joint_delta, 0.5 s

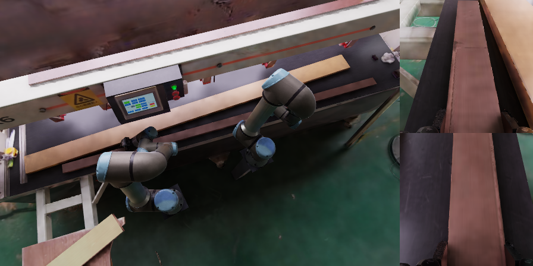R joints 18 -74 145 -190 -104 -155, 202 -726 4, -10 -52 -85, -98 19 0, 58. L joints 63 -75 140 -134 -40 64, 428 470 5, 15 79 -60, 98 -19 0, 58. Camera -119 172 1387, 29 -15 -94, -46 -89 0

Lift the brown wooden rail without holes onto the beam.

R494460501538503494459 L499464500539500498460
